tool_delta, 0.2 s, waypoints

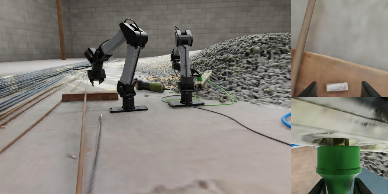R 382 173 1500, 92 39 -3, 10 -16 98, 26. L -315 192 1303, -26 72 64, 92 0 38, 40. Camera 304, 0 21 98, 100 1 0

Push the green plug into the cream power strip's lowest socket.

R514496508501502499497 L500500500500500500501
